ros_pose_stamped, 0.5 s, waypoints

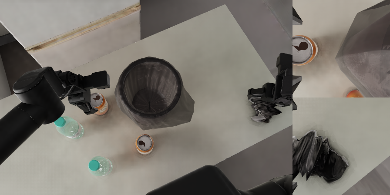R 235 -468 67, 0 0 -100, -59 -81 0, 106. L 461 117 142, -8 -30 -95, -97 26 0, 84. Camera 157 42 1050, 25 -10 -96, -37 -93 0
right_pose: {position: {x: 0.2351, y: -0.4676, z: 0.0674}, orientation: {x: -0.951, y: 0.310, z: 0.000, w: 0.001}}
right_gripper: {position: 0.1062}
left_pose: {position: {x: 0.4609, y: 0.1168, z: 0.1416}, orientation: {x: 0.600, y: -0.784, z: 0.096, w: 0.125}}
left_gripper: {position: 0.0839}

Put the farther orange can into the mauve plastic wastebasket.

left_pose: {position: {x: 0.4605, y: 0.1165, z: 0.1052}, orientation: {x: 0.600, y: -0.784, z: 0.096, w: 0.125}}
left_gripper: {position: 0.0840}
